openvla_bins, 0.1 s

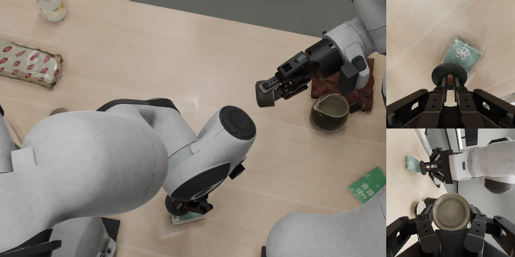R 156 -74 926, -86 52 2, -22 -33 -92, 53. L -28 157 984, -31 51 80, 60 76 -25, 11. Camera 1050, 0 -34 -94

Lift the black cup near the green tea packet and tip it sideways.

126 125 129 128 126 135 38 129 129 130 128 128 128 0
